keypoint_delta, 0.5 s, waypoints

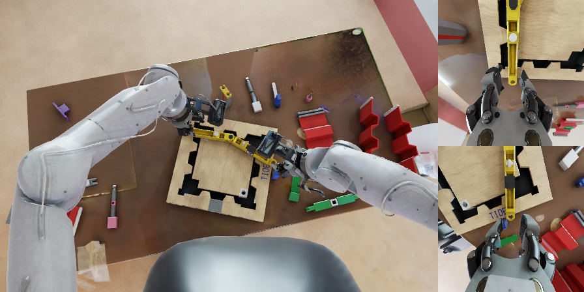R 173 924 227, -41 87 27, 53 -1 85, 37. L -77 923 328, 26 97 -4, -16 1 -99, 36. Camera 1005, 0 96 28, 100 0 0

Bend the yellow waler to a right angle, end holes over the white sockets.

R477527512497501494501501502 L503528498498500495500500504
